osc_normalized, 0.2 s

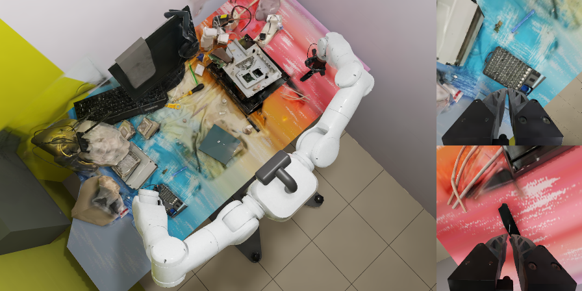R 281 -641 59, 0 0 -100, 89 -45 0, 9. L 277 416 115, 0 0 -100, -78 -63 0, 2. Camera 87 207 1494, 15 -13 -98, -66 -75 -1

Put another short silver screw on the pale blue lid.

[0.000, 0.000, 0.000, 0.000, 0.000, 0.000, 0.74, -0.033, 0.344, -0.112, -0.006, 0.002, 0.145, 1.00]
